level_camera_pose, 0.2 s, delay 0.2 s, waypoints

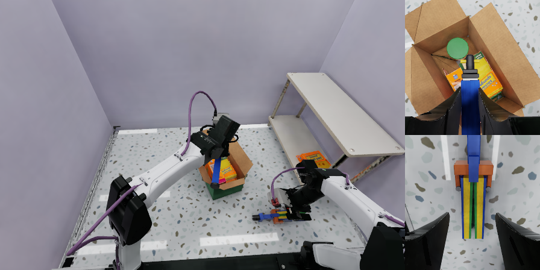R 348 743 284, -33 95 -3, -7 0 100, 62. L 65 580 471, 15 64 76, 99 -6 -15, 24. Camera 812, 0 73 69, 100 0 0
R587686321467595497493500600062 L516645368515564576599494485024

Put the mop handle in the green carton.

R587686321468595498493500600062 L514642380494561579599491514000
